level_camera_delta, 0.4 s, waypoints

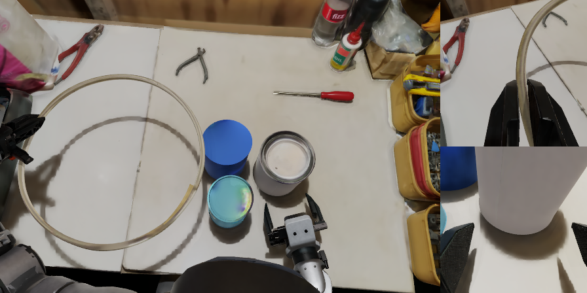R 141 688 106, -15 35 92, 96 -16 22, 82. L -336 545 241, 41 53 74, 88 -1 -48, 7. Camera 732, 0 95 32, 100 0 0

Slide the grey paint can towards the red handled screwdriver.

R495500528500501501500 L500500500500500499493
